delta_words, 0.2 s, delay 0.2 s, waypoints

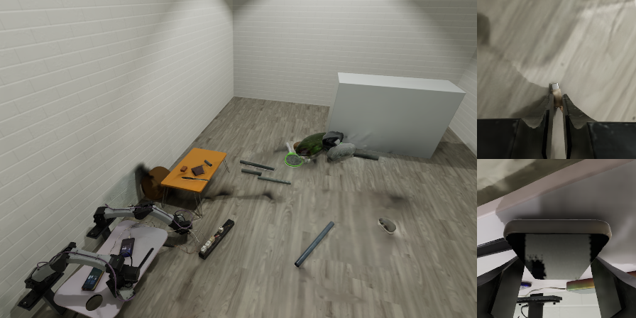R -662 1338 733, -14 98 12, -69 -1 -72, 76. L -421 1591 1291, 8 70 71, 93 -31 20, 10. Camera 1611, 0 56 83, 100 0 0

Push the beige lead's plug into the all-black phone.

R up 45 tipaway 0 close 16 L left 4 up 24 near 2 tipnear 1 tipleft 1 close 10
